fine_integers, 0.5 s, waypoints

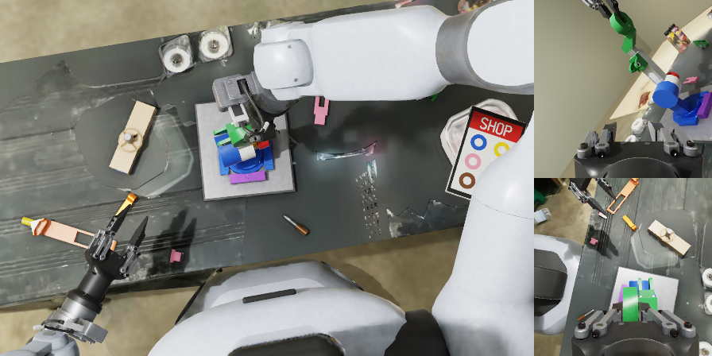R 385 -9 349, -6 26 -96, 99 16 -1, 20. L 298 218 210, 78 -61 -15, -52 -51 -69, 46. Camera 118 1 1500, 16 -3 -99, -18 -98 0
38487,-918,34928,-18923,-22252,-2373,1999,29841,21841,21038,-17561,15251,-20059,4563

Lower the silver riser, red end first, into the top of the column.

38446,-900,33362,-18913,-22263,-2347,0,28174,22131,17142,-19126,19783,-16838,4554
